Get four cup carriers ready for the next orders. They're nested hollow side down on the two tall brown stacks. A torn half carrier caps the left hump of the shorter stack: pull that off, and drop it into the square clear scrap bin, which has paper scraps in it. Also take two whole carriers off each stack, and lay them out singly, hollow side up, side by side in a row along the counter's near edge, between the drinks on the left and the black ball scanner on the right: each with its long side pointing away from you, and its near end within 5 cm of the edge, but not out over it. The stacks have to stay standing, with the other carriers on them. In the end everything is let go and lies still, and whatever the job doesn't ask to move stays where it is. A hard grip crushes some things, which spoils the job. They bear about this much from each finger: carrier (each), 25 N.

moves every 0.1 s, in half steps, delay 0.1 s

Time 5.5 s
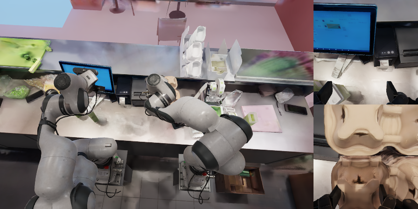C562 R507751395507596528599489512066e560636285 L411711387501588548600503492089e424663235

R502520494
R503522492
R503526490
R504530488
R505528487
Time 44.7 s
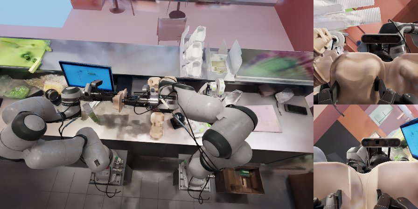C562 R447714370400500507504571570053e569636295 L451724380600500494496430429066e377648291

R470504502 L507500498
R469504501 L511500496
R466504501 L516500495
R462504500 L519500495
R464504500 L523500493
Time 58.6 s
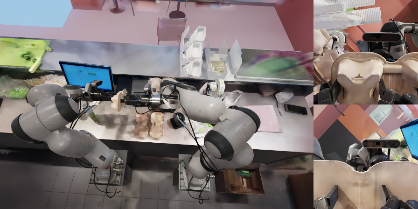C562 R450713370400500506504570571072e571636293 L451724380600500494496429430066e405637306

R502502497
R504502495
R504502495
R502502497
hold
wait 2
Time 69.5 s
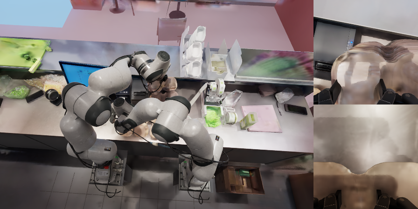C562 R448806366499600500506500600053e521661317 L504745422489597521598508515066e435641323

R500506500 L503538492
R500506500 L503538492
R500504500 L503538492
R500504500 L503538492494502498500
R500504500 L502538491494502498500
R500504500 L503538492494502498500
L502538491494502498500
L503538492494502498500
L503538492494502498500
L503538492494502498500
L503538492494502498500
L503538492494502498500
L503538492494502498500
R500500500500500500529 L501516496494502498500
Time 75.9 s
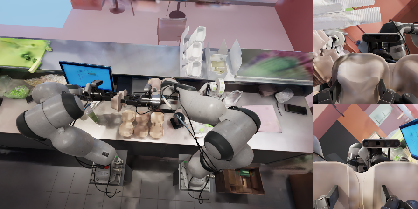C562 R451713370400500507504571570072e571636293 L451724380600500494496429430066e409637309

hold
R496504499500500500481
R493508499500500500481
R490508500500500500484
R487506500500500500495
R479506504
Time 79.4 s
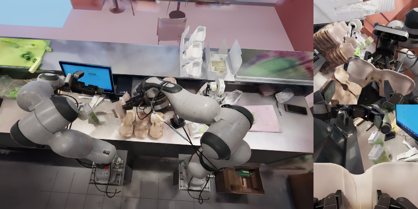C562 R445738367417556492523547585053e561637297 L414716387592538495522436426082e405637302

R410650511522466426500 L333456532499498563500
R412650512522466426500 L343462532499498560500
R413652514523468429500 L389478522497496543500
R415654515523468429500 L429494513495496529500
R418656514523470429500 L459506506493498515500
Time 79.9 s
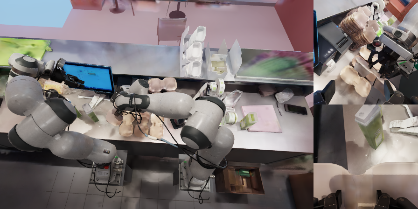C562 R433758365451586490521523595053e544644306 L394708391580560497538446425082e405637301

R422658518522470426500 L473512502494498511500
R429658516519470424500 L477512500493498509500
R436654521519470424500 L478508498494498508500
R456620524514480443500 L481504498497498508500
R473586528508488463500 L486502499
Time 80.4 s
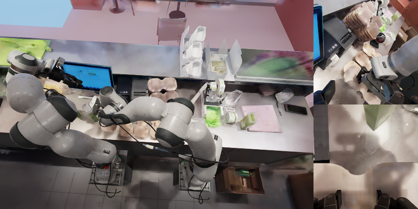C562 R420779364490599499508502600053e522658311 L392710392577563495540446426082e405637302

R495556526503496477500e455560526 L491500498
R512534524501498483500e479536524
R519524518498498486500
R521524509495498486500
R516526502495500491500
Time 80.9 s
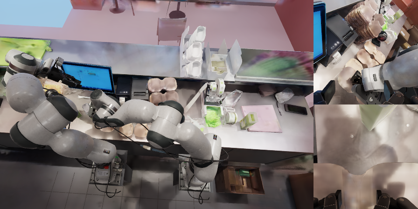C562 R419784368498600501506499600053e514666313 L391710392576564495541446427082e405637303

R508524499495500494500
R502518497
R501508496
hold
R500494497
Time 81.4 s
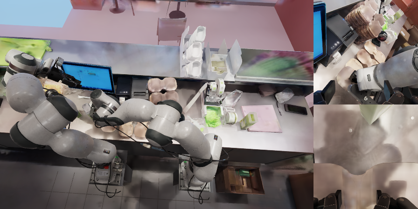C562 R420787368500600499506501600053e514668315 L391710392576564495541446427082e405637303

R501494498
R503494500
R506496499
R506496499
R506496499
R506496499
R504496498
R504496498
R504498498
R504498498
R504500498
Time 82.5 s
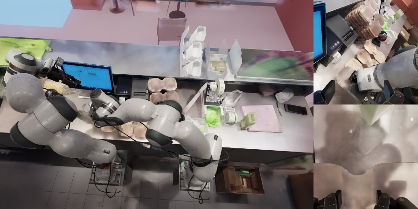C562 R419786368500600499506501600053e514668315 L391710392576564495541446427082e405637302

R504500498
R504502498
hold
hold
hold
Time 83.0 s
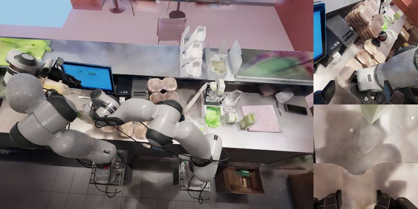C562 R420786367500600499506501600053e514668315 L391710391577564496541446427082e405637302

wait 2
R496528502
R496556502502502501500
R495554504
R488568506
R482570506
R481558505
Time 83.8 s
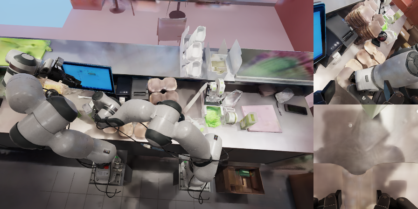C562 R422794367501600499507501600053e512670315 L391710391577564496541446426082e405637302

R479556507
R478552506
R478544506
R476542504
R476540504
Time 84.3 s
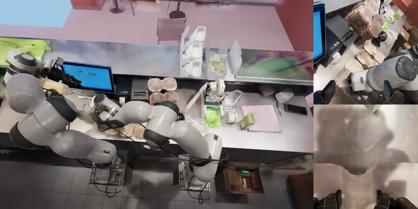C562 R422800367502600499507501600053e511673316 L391710391577564496541446426082e405637302

R475538506
R475532506
R474532505
R474532505
R474534505
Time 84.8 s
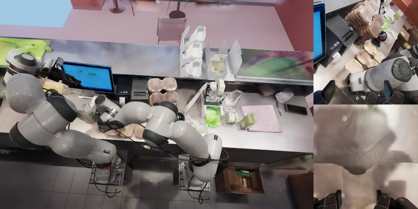C562 R423804367502600500507500600053e510674316 L391710391577564496541446426082e405637302

R474530505
R472524506
R472520506
R471518505501504506500
R472516506501504506500
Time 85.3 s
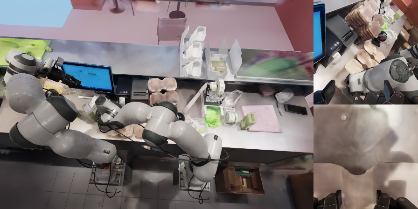C562 R423805367502600500507500600053e509676317 L391710391577564496541446426082e405637302

R474518505
R478516503
R483514502
R489508501
R494506501
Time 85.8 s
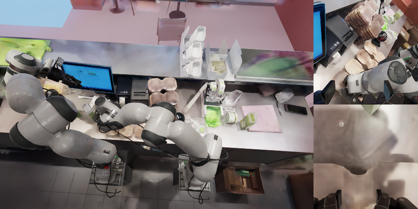C562 R419807368500600500508500600053e508678317 L391710391577564496541446427082e405637302

R498504499
R501504498
R504504498
R504504498
R504504498
R504504498
R504504498
R504504498
R504502498498500499529
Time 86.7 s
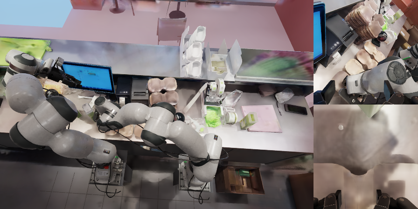C562 R419807368499600500508500600053e508678317 L391710391577564496541446427082e405637302

R504500498498500499529
R504478498498500499526
R500450500500498500516
R499406502500498500506
R506370499
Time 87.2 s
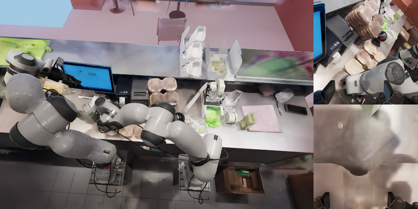C562 R418807368499600500509500600083e509677317 L391710391577564496541446427082e405637302

R532332492
R555308487
R592306480
R623314472
R647328465501498493500
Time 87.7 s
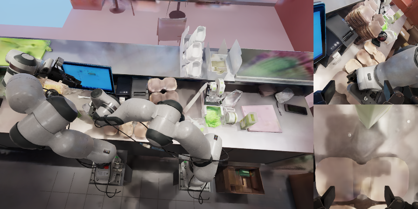C562 R421779368497600499510501600083e518664313 L391710391577564496541446427082e405637302

R658336461501496493500
R664340458502496494500
R664342458502494494500
R664344455502494494500
R663346457502494494500
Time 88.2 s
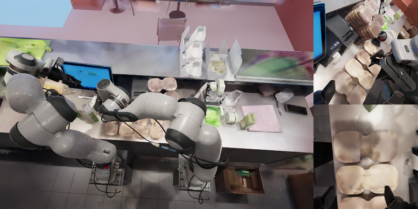C562 R441753363498600499511501599083e538646305 L391710391577564496541446427082e405637302

R653356460501494496500
R645366464502494497500
R613408472502494497500
R583446481502494497500
R560478488502494494500
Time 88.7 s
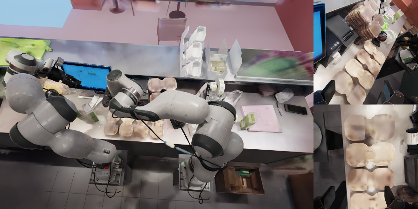C562 R458731358497600499511502599083e558637297 L391710391577564496541446427082e405637302

R545494494502494494500
R538496500502494494500
R536492500504494495500
R530488501502496497500
R524486498
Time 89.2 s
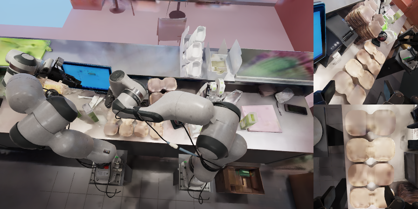C562 R461732358499600499509501600083e561637296 L391710391577564496541446427082e405637302

R515488497
R507494498
hold
R497504500
R496504502
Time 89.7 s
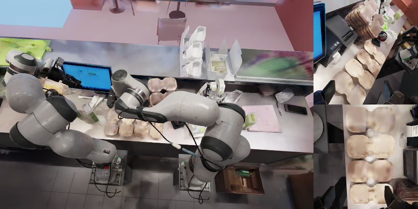C562 R464730357499600500508500600083e564636295 L391710391577564496541446427082e405637302

R495504504
R495502504
R495502504
R495502504
R495502504
R495502504
R495502504
R495500504
R495498504
R495498504
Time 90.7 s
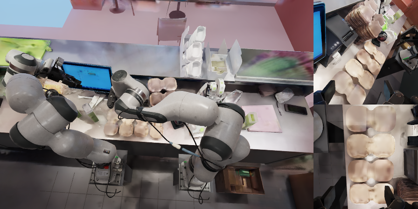C562 R464731357500600499508501600083e563636295 L391710391577564496541446427082e405637302

R495498504
R496498502
hold
hold
hold
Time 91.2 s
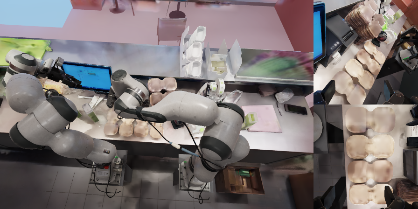C562 R463730358499600500508500600083e563636295 L391710391577564496541446427082e405637302

hold
hold
hold
hold
hold
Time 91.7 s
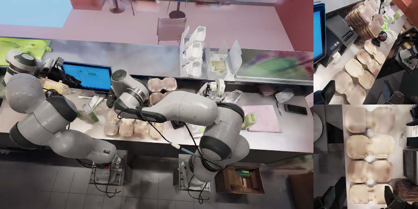C562 R463730358499600500508500600083e563636295 L391710391577564496541446427082e405637302

hold
hold
hold
hold
hold
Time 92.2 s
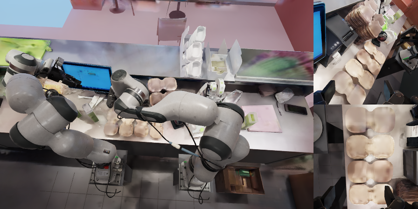C562 R463730358499600500508500600083e563636295 L391710391577564496541446427082e405637302

done
